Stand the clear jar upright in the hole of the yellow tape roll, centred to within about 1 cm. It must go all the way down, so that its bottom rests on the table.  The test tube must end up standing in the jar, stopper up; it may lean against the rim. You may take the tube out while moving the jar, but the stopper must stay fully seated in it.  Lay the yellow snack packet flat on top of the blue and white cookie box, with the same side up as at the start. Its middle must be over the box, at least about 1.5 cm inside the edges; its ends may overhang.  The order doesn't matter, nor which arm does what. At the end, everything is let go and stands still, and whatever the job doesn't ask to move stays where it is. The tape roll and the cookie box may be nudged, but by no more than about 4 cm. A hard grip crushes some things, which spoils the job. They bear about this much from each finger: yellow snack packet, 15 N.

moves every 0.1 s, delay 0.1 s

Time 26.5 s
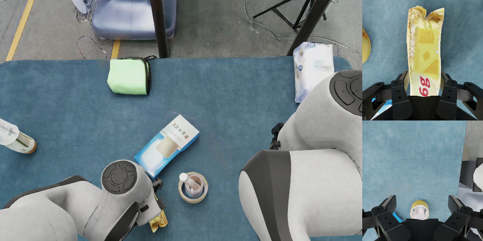C567 R546644282504600497502497400085e546559165 L463711277500600500414500450049e433555222

hold
hold
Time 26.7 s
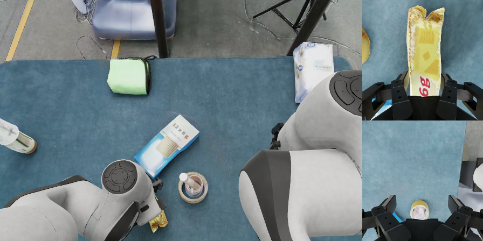C567 R546644282504600497502497400085e546559165 L463711277500600500414500450049e433555222

L500492499
L500484499
L500469499
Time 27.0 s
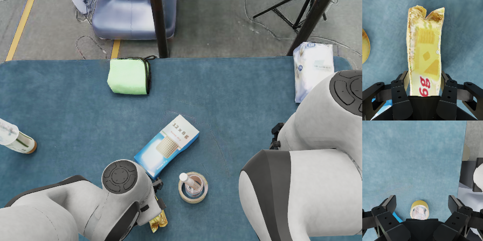C567 R546644282504600497502497400085e546559165 L463711277500600500414500450049e433555222

L500454499
L500436498
